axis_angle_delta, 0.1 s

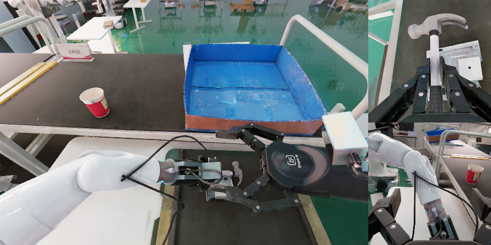R 390 -62 451, 22 97 -7, 97 -21 11, 95. L 514 -133 132, 28 -70 -66, -92 1 -40, 13. Camera 242 -20 696, 69 2 -72, -1 -100 -3

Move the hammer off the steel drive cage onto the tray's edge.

left position: 0.1 0.2 -0.1; rotation: -0.34 0.47 0.82 0.5; gripper: 0.0
